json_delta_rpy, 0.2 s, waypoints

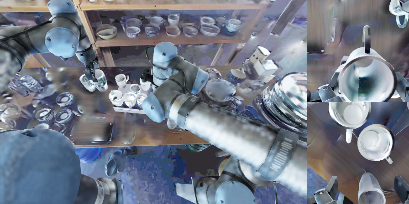R 419 -65 198, 0 0 -100, 69 -72 0, 82. L 551 259 268, 0 0 -100, 100 4 0, 78. Camera 69 -3 763, 53 -4 -85, -4 -100 2

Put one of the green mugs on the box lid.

{"right": {"position": {"x": -34.1, "y": -49.4, "z": -15.1}, "rotation": {"roll": 0.3, "pitch": -0.1, "yaw": -5.9}}, "left": {"position": {"x": 13.7, "y": -70.0, "z": 18.6}, "rotation": {"roll": 0.0, "pitch": 0.0, "yaw": -9.2}, "grip": 0.43}}
